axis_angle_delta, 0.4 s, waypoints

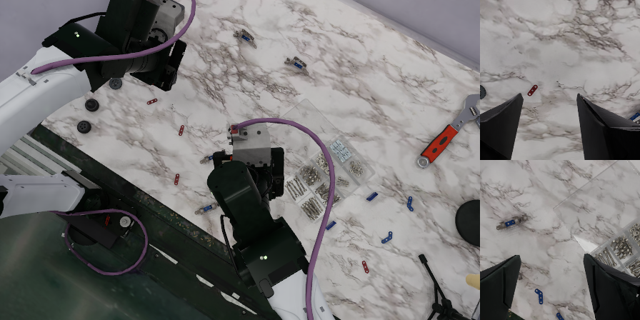R 243 28 155, 63 41 -66, 57 -82 4, 67. L 330 302 129, 52 5 -85, 5 -100 -2, 57. Camera 149 -12 770, 15 10 -98, 52 -85 -1

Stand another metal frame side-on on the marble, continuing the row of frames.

right position: 0.0 6.7 -3.6; rotation: -0.11 0.35 0.93 11.1; gripper: 6.0
left position: -2.3 1.2 -0.5; rotation: -0.39 0.85 -0.36 4.3; gripper: 5.8
